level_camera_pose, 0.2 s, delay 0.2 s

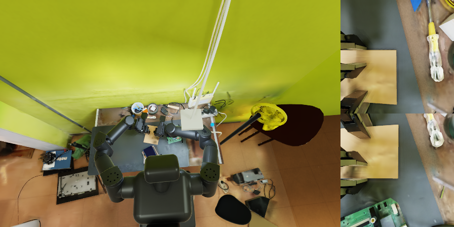R -98 1334 378, -17 99 3, 97 17 -17, 26. L -200 1334 398, 16 99 -3, 97 -16 -17, 27. Camera 1352, 1 92 40, 100 -1 0
R475833345483599503597517483026 L450833350516599497597484483027

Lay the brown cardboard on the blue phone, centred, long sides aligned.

R475832344483598504597518483024 L451833349517599497597483483024
